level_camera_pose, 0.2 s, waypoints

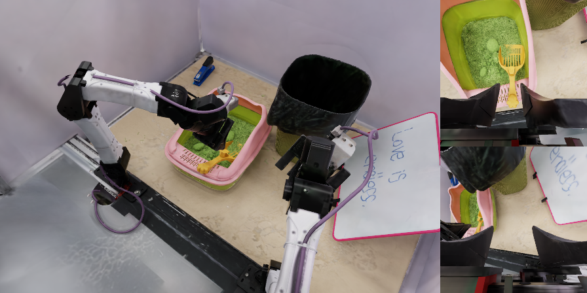R 213 684 471, 32 59 74, 75 32 -58, 89. L -12 766 646, 48 75 46, 73 -5 -68, 49. Camera 938, 0 78 63, 100 0 0
R553671368532559574575532442089 L497691411548575546573495432049

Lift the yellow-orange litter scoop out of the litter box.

L498695409544575549576499435050
